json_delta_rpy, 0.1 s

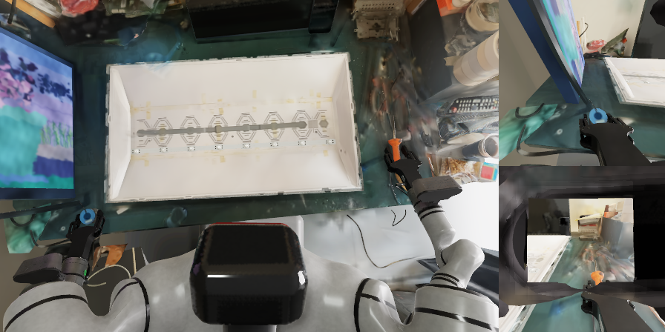R 292 -431 22, 84 8 -54, 10 -99 0, 42. L 97 473 26, 77 17 -62, 21 -98 -1, 55. Camera 149 0 850, 12 1 -99, 0 -100 -1

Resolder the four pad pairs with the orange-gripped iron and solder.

{"right": {"position": {"x": 0.3, "y": 0.1, "z": -0.2}, "rotation": {"roll": 0.3, "pitch": -0.1, "yaw": -0.1}, "grip": 0.00}, "left": {"grip": 0.19}}
